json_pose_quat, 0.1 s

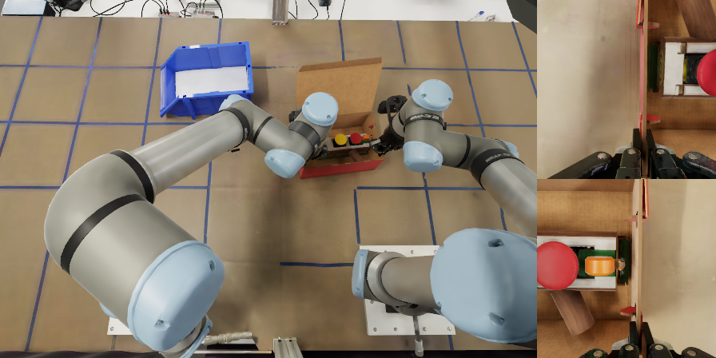R 402 -314 93, 0 0 -100, 14 -99 0, 6. L 369 -64 93, -1 1 -100, 13 -99 -1, 6. Camera 28 52 959, 31 -1 -95, 0 -100 1
{"right": {"position": [0.402, -0.314, 0.093], "rotation": [0.001, -0.997, -0.071, 0.002], "gripper": 0.006}, "left": {"position": [0.369, -0.064, 0.093], "rotation": [0.003, -0.998, -0.068, 0.003], "gripper": 0.006}}

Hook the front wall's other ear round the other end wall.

{"right": {"rotation": [0.000, -0.997, -0.071, 0.003], "gripper": 0.020}, "left": {"rotation": [0.002, -0.998, -0.067, 0.003], "gripper": 0.020}}
